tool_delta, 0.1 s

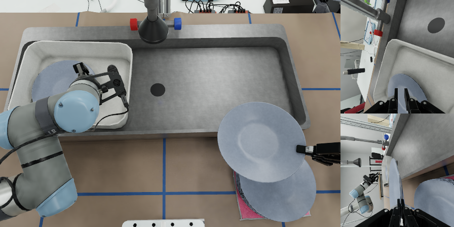R 378 609 124, -89 38 26, 35 93 -14, 4. L -243 617 345, -23 73 64, 30 68 -67, 18. Camera 801, 1 94 35, 100 -2 0

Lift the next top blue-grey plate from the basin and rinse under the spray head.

R451552431500491492496 L424459572480485480499
